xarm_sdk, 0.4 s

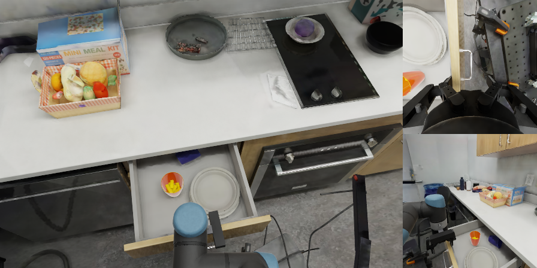R 289 -3 -49, -2 0 -100, -96 28 2, 85. Camera 129 55 891, 45 -24 -86, -47 -88 0
arm.set_servo_cartesian([288.6, -3.0, -49.3, 179.1, -0.1, -106.4])
arm.set_gripper_position(850)

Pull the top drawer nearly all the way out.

arm.set_servo_cartesian([270.5, 1.8, -49.0, 178.3, -0.3, -106.4])
